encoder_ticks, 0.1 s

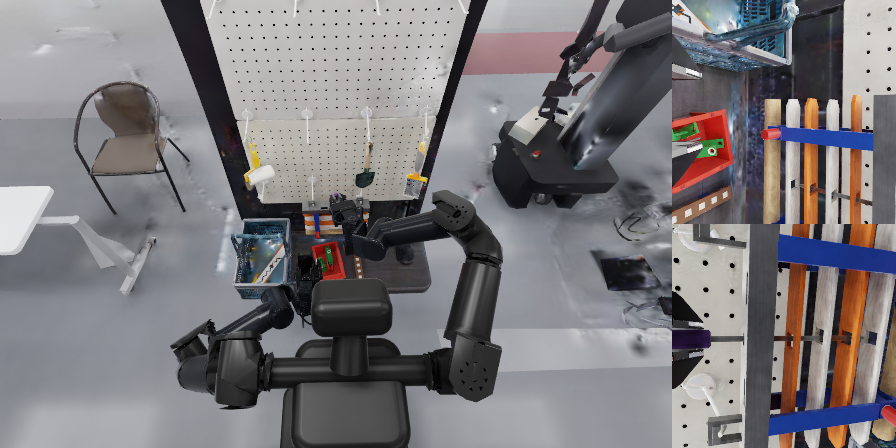R joints -111 -19 132 -105 57 24 49, 596 23 406, 89 23 -38, -25 97 0, 15. L joints -13 42 -50 -127 63 21 69, 435 123 235, 87 4 -50, 4 -100 0, 47. Camera -156 18 1342, 57 1 -82, 0 -100 -1
789,1829,3544,855,2700,2326,2609,15,1896,2527,1480,600,2770,2291,2830,47

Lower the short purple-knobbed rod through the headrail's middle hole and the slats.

808,1828,3540,863,2717,2325,2614,12,1896,2527,1480,600,2770,2291,2830,48
